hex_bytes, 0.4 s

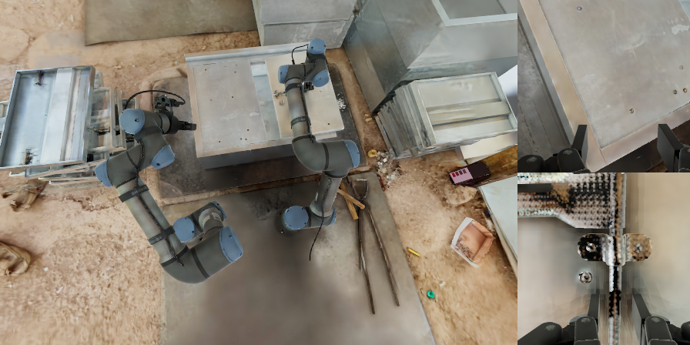R 328 1066 855, 9 99 8, -18 -6 98, 27. L -254 884 492, 31 84 44, 94 -23 -24, 56. Camera 1374, 5 95 31, 100 -5 0

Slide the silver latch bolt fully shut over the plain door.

7FF7FC7F17F37FF7FFFFF8008008008008008005A7
